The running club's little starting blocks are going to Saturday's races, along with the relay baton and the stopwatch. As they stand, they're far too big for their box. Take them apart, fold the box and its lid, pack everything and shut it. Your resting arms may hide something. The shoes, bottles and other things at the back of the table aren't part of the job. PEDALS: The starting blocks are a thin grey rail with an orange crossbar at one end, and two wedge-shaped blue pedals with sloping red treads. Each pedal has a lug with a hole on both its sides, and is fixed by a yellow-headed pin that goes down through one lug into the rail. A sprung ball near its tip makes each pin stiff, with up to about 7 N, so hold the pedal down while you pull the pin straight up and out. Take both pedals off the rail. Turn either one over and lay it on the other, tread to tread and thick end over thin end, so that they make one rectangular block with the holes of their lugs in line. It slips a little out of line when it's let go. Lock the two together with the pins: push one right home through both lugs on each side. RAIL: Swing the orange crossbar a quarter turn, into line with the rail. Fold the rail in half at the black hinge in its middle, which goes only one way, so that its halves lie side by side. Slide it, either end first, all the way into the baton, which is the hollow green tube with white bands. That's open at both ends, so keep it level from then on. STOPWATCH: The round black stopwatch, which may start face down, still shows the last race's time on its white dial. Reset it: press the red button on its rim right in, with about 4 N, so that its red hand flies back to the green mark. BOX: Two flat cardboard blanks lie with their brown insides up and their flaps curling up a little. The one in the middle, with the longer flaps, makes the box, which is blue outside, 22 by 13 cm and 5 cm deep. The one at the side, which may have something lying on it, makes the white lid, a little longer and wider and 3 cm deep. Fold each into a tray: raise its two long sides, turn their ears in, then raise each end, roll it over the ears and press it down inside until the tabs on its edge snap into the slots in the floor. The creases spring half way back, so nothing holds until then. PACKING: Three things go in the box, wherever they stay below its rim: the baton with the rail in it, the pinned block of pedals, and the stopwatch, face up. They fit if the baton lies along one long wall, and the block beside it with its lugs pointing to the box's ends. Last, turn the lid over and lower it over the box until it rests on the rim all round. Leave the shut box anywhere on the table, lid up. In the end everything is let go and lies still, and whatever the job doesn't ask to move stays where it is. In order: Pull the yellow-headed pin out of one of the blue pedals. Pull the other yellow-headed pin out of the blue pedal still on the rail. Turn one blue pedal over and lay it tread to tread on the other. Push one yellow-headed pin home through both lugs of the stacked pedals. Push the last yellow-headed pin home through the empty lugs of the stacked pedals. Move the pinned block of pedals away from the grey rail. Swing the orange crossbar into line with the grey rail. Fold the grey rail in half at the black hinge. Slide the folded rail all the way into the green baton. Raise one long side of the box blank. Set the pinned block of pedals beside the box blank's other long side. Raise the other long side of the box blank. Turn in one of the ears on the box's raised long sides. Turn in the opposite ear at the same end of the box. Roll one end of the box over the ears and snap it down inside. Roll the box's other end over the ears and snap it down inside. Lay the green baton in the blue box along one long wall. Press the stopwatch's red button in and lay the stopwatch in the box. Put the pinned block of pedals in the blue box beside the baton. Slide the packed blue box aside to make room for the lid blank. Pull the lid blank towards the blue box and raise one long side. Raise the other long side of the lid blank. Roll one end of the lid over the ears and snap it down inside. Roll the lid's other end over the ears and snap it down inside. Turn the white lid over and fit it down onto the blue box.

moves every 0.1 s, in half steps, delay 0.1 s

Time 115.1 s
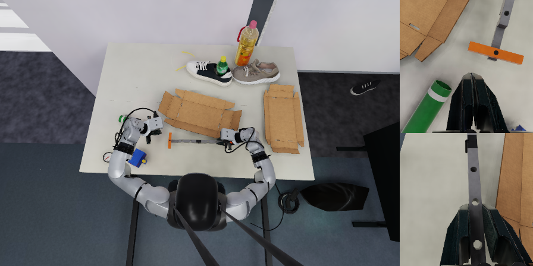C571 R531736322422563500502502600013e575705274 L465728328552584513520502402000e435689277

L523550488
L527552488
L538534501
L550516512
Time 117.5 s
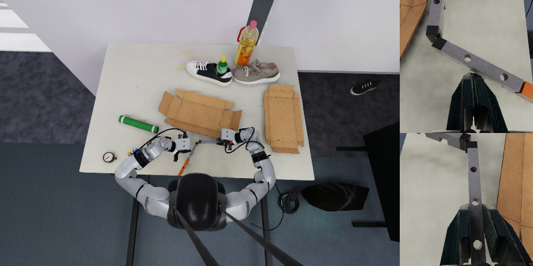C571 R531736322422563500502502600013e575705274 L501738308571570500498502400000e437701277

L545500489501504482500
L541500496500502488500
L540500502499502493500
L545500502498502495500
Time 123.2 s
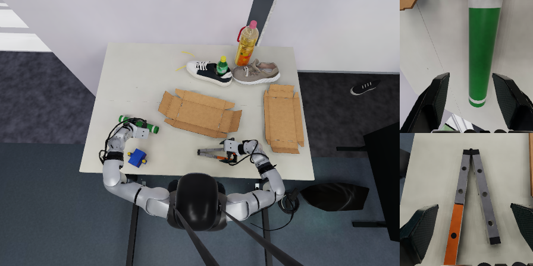C571 R535741311422563503505502600081e582703263 L434734341510582557468557424050e431691270

L487522495
L487522495498496503500
L487522495
L488518493
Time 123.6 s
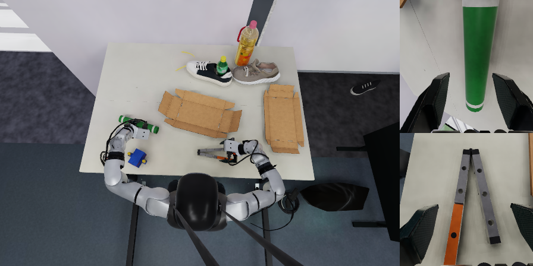C571 R535741311422563503506502600081e582703263 L433737342510582557468557424050e431693270

L488510493
L486506492
L488504493
L488504493
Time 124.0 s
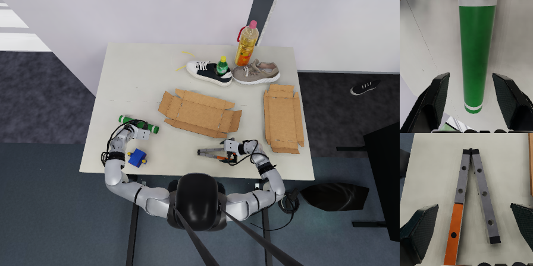C571 R535741311422563503506502600081e582703263 L433738342509582557468557424050e431693270

L488506493
L490504494
L493502496
L497500498
hold
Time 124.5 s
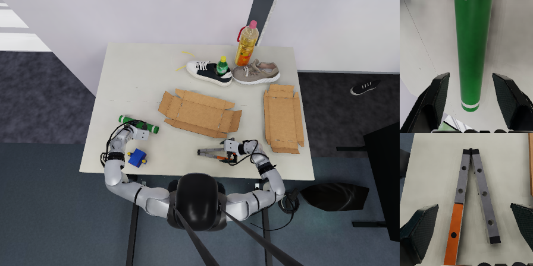C571 R535741311422563503506502600081e582703263 L432739341508582556469556423050e431693270

hold
hold
R497516501 L495514509
R497528501 L490524517500498500500
R498534499498502499500 L488528521502496501500
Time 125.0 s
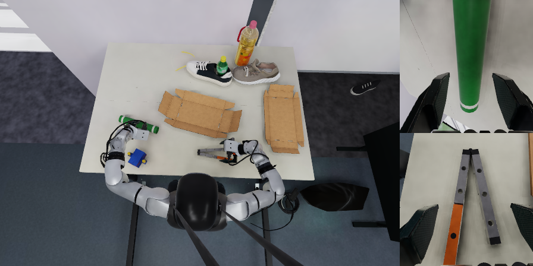C571 R535742311422563503506502600081e582704263 L432740342508582556469556423050e432694271

R499526497 L490518513
R499522497 L496516511
R498520499 L502514513
R498522499 L504518514
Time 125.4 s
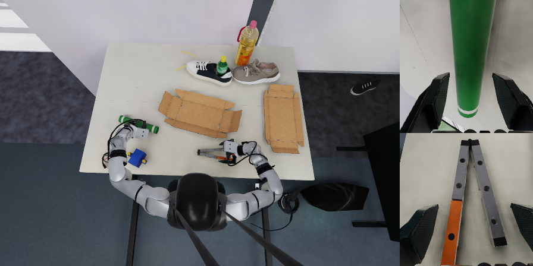C571 R535746311422563504507502600081e581706263 L430744344506582557470556422050e434696274

R499520497 L501516510
R499518497 L501512510
R497512496 L503512511499500502492
R497508498 L506514510500500500492
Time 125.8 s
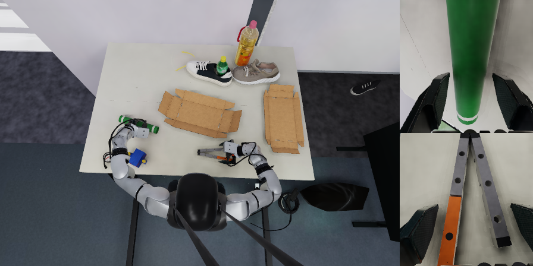C571 R535749311422563504507502600081e581707263 L430746346506582557471556422048e436698277

R497506496 L503510506500500500495
R497506496 L504504505
R497504498500498500460 L505502503499502502460
R497504498500498500460 L506502501500502500460
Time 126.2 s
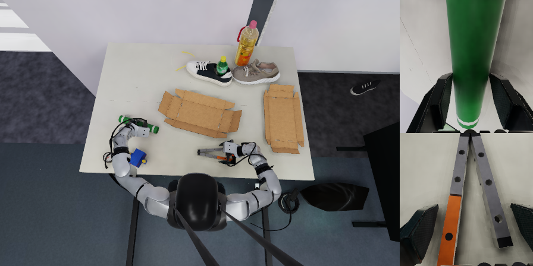C571 R535749311422563504507502600074e580707263 L429747347506582557471556422041e437698278

R498502499501498498460 L506502501500502500461
R499502497499500497460 L506502501500502500461
R498500499498500499464 L504504500500502500461
R500500500500500500475 L504502500
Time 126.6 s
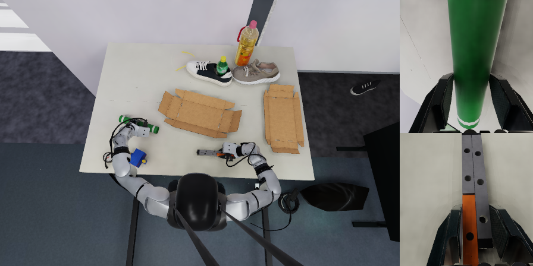C571 R535750311422563504506502600026e580707263 L430747347506582557471556422039e438698278

R503500499500500500475
R502500501500500500475 L503502499
hold
hold
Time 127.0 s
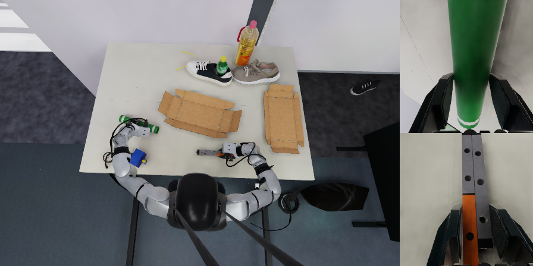C571 R535750311423563504506502600026e580707263 L430747347506582557470556423039e437698278

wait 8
L507474495497498501490
L518446489495498502490
L522442494
L540456490497494498490
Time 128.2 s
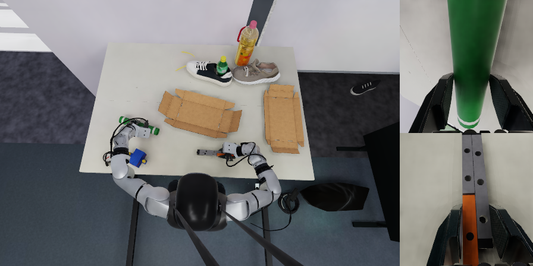C571 R535750311423563504506502600026e580707263 L431744345504585553468551420040e436697276

L558480475488490500490
L568484469486488501490
L570482470487488499490
L565484466486486501490
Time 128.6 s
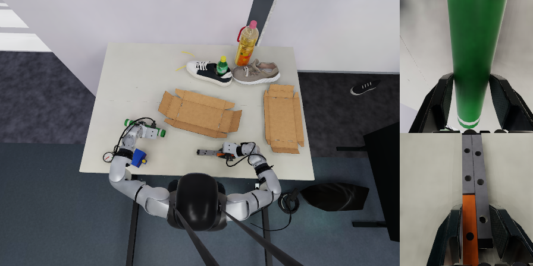C571 R535750311423563504506502600026e580707263 L441742340501589545471543415040e434696274

L564488465485488503490
L566488464485488503490
L565488466484488505490
L560488467485486506490
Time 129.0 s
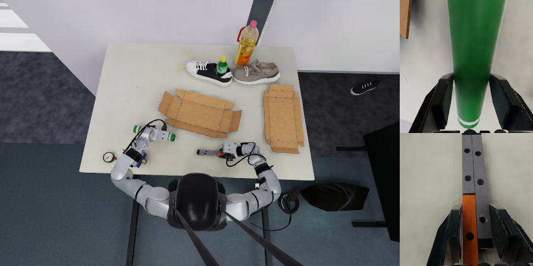C571 R535750311423563504506502600026e580707263 L453742332498595532476531408040e435697276

R503492502500496500490 L559490464485486506490
R509484505500490500490 L560492463485486506490
R510478506500488500490 L559492464485488506490
R513484510502482501490 L559494464485488506490e538482542
